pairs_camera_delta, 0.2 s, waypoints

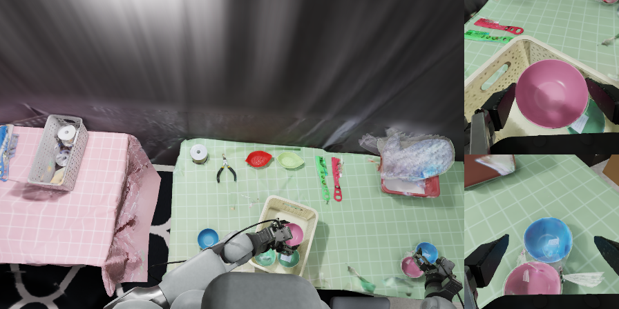R 724 368 1356, 39 -31 87, 84 51 -20, 100. L 218 285 1340, 67 2 74, 35 87 -34, 81. Camera 1485, 0 -37 -93

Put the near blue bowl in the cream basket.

R: position x=+4 y=+1 z=+22 rotation rx=+0.0 ry=-0.2 rz=-0.2 grip=+1 | L: position x=+10 y=+3 z=+23 grip=-21
